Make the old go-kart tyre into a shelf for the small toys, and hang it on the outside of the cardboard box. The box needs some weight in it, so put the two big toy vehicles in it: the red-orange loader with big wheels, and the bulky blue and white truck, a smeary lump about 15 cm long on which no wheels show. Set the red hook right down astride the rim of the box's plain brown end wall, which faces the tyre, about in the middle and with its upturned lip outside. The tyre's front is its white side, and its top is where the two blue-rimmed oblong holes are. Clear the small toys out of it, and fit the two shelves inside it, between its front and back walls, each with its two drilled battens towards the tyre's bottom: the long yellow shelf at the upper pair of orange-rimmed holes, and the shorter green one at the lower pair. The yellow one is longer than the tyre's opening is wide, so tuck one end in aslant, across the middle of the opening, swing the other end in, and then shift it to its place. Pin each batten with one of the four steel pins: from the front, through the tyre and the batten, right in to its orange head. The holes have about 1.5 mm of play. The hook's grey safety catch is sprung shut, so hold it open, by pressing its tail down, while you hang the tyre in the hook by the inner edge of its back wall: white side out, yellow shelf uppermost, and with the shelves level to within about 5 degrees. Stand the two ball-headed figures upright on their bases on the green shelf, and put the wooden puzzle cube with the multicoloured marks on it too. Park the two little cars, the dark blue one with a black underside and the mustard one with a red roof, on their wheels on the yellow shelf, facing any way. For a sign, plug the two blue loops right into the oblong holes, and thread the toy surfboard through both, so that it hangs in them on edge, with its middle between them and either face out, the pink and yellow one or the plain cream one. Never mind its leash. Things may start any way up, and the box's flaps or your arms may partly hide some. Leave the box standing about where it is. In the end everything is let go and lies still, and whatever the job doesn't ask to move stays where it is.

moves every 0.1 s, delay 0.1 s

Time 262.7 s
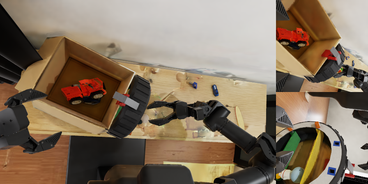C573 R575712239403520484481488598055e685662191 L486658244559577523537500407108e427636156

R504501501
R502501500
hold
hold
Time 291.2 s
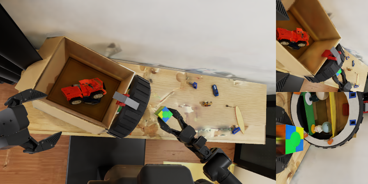C573 R593721241429531564567501574055e679659137 L486658244559577523537500407108e427636156

R452500496501481500490
R468501497501487500490
R478500498500490500490
R487501500500494500490
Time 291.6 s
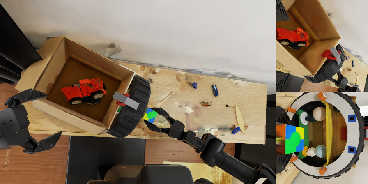C573 R575721240416530545548500588055e687660161 L486658244559577523537500407108e427636156

R492500500501497500490
R498501500
hold
hold
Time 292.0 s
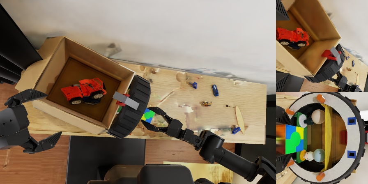C573 R573721240414530542544500590055e688660167 L486658244559577523537500407108e427636156

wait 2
R491498503
R483497507
R478496508
R477498507
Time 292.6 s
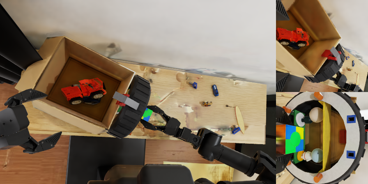C573 R569721242415530543545500589055e687660175 L486658244559577523537500407108e427636156

R477498507
R478498508
R479499508
R479499508
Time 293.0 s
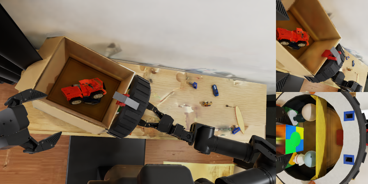C573 R561720246415530543545500590055e685659190 L486658244559577523537500407108e427636156

R487500504
R489499503e495505511
R489500506e495506511
R488499505
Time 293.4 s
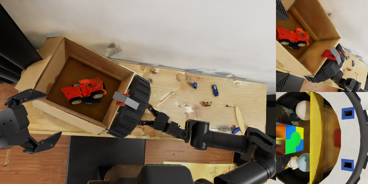C573 R555719248414530542544500590055e682660200 L486658244559577523537500407108e427636156

R491500503
R493501503
R494501503
R495501503
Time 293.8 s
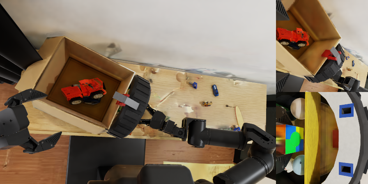C573 R551719250414530542544500590055e680661204 L486658244559577523537500407108e427636156

R495501503
R497501502
R497502501
R498504502
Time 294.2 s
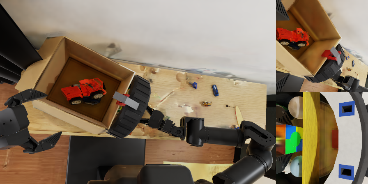C573 R549720250414530542544500590055e679661206 L486658244559577523537500407108e427636156

R498503501
hold
hold
hold
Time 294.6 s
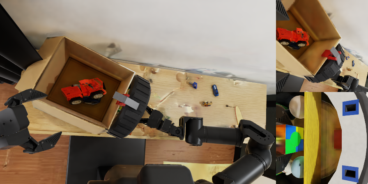C573 R549721251414530542544500590055e678662208 L486658244559577523537500407108e427636156

hold
R500499501500500500514
R500500501500500500510
R500500500500500500508
hold
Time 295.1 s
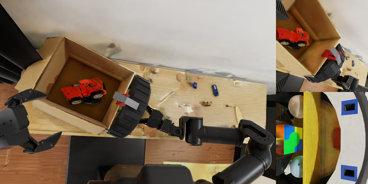C573 R549720251414530542544500590063e678662208 L486658244559577523537500407108e427636156

hold
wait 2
R506501497
R511501495
R514501495
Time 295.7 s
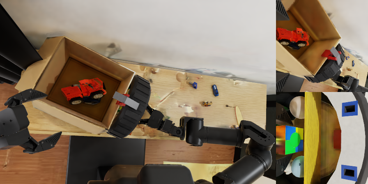C573 R549720250414530542544500590064e678662207 L486658244559577523537500407108e427636156

R514500495
R518500493
R521500491
R525501490
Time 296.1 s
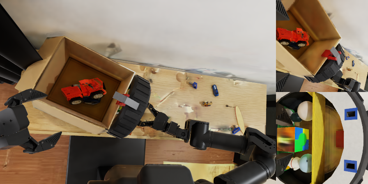C573 R556721247414530541543500590064e683661196 L486658244559577523537500407108e427636156

R525500490
R522500492
R513500497
R511501497
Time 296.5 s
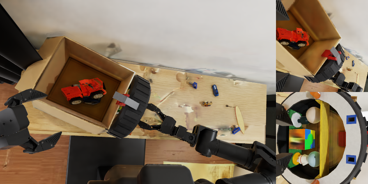C573 R564721243414530541543500590064e687660183 L486658244559577523537500407108e427636156

R511500495
R511500496
R509500497
R507501498
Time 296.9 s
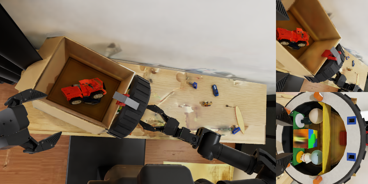C573 R569721241414530542544500590064e688660174 L486658244559577523537500407108e427636156

R506501498
R506500498
R506501498
R505501498
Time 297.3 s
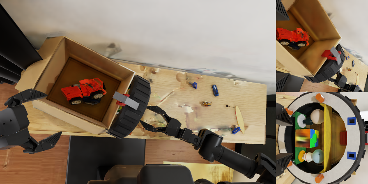C573 R571721240414530542544500590064e688660170 L486658244559577523537500407108e427636156

R505500498
R503500499
Re500498502
hold
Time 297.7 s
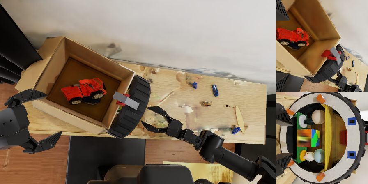C573 R573721240414530542544500590064e688660167 L486658244559577523537500407108e427636156

hold
hold
hold
hold
